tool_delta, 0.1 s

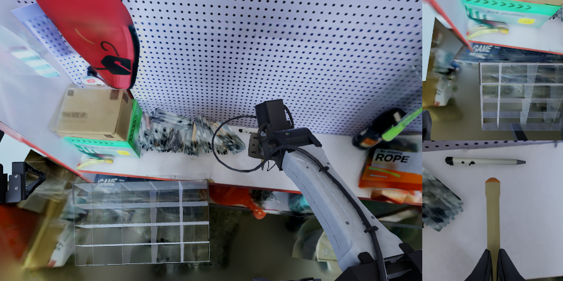R 161 571 292, 10 89 44, 98 -3 -17, 8. L -396 408 138, -1 89 45, 100 -1 5, 98. Camera 706, 0 88 48, 100 0 0

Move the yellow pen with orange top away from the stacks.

R499553519506506495492 L500500500500500500500
